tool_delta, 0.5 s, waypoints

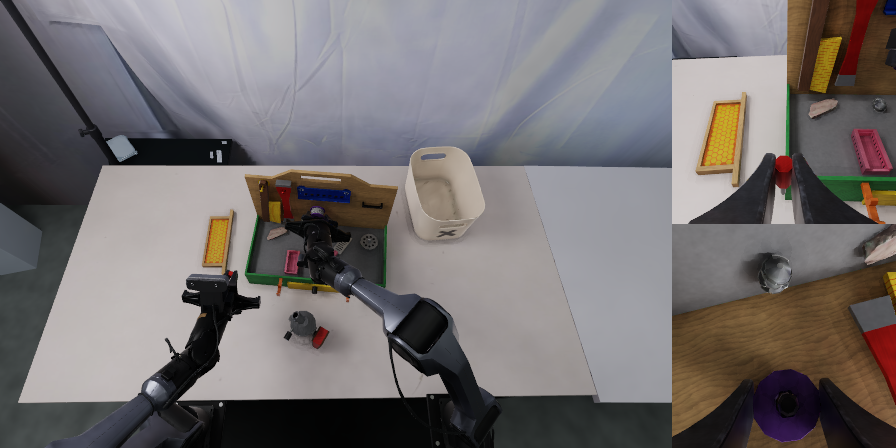R -35 848 478, -9 56 83, -96 -27 8, 41. L -226 808 299, 6 46 89, 100 2 -7, 10. Camera 988, 2 88 48, 100 -2 0

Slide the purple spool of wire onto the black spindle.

R497500505500500500459 L500500500500500500490
